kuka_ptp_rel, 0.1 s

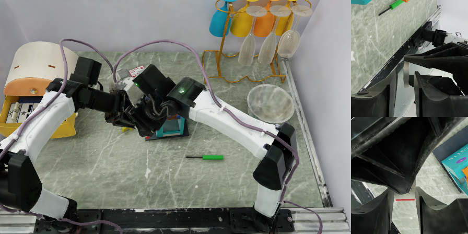R joints 55 104 103 -55 -10 -2, 229 65 222, 18 55 -82, 87 -47 -13, 27. L joints -17 85 71 -48 51 -21, 245 86 229, 6 -84 -54, -19 -54 82, 22. Camera -180 3 960, 52 -4 -85, -2 -100 3

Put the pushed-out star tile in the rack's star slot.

R: GRIP(0.0)
L: PTP_REL {A1 -0.03, A2 -0.04, A3 0.03, A4 -0.05, A5 -0.10, A6 -0.08}
L: GRIP(19.0)
